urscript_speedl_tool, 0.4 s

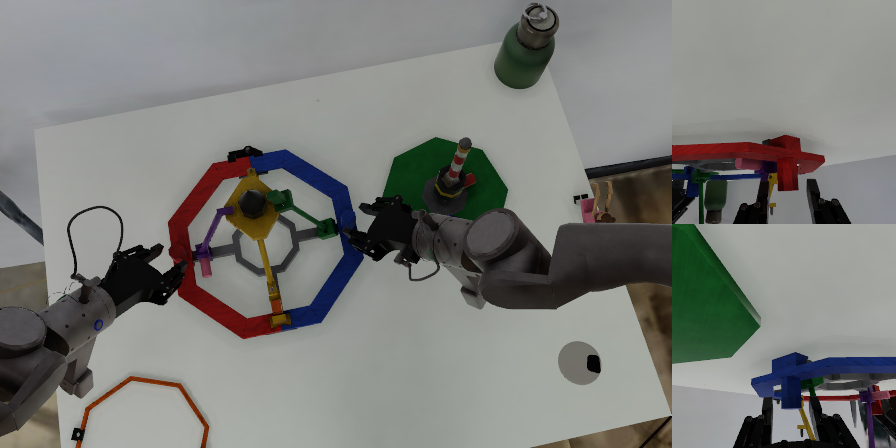R 33 900 299, -59 71 39, -55 0 -84, 34. L -229 899 243, 39 70 60, -84 0 54, 34. Camera 960, 0 95 31, 100 0 0

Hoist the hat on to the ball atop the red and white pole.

speedl(in_tool([0.000, -0.001, 0.027, 0.00, 0.00, 0.00]), a=5) # right
rq_move(143) # right
speedl(in_tool([0.000, 0.000, 0.027, 0.00, 0.00, 0.00]), a=5) # left
rq_move(157) # left
